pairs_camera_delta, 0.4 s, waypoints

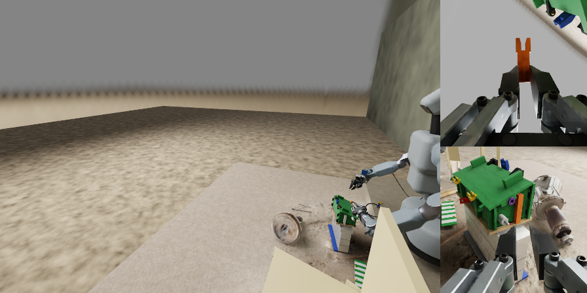R 1132 367 1919, -79 37 -48, -60 -35 72, 15. L 932 396 1562, 11 -30 95, -79 56 26, 11. Camera 1219, 0 -96 -28

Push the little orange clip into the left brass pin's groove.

R: position x=+0 y=+0 z=+0 grip=+1 | L: position x=-24 y=-14 z=+29 rotation rx=-9.5 ry=+3.7 rz=+24.1 grip=-11
